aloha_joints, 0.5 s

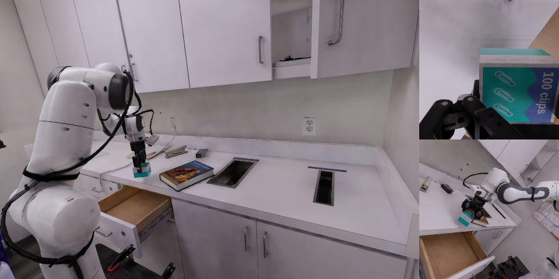R joints 0 25 35 -107 -15 125 -80, 529 326 75, -3 1 -100, -87 -50 2, 71. Camera -167 -535 492, 83 49 -27, 48 -87 -10
[-0.004, 0.437, 0.603, -1.874, -0.262, 2.187, -1.399, 0.80]

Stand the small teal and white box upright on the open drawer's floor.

[0.016, 0.206, 0.620, -2.166, -0.153, 2.321, -1.063, 0.34]
